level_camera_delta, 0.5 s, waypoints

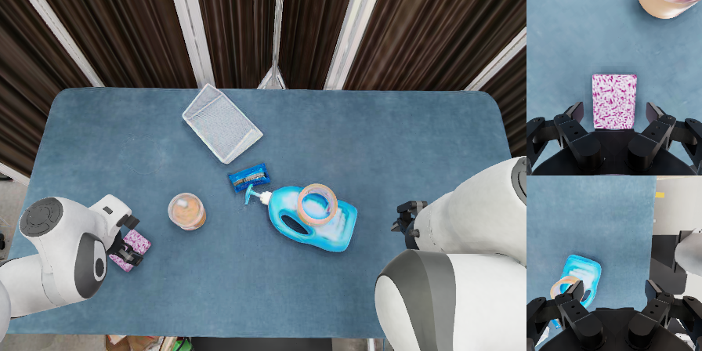R 227 579 75, -1 100 -3, -1 -3 -100, 85. L -371 828 130, 0 100 0, 82 1 -58, 85. Camera 874, -2 93 36, 100 2 0

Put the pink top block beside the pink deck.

L498518501499500500500
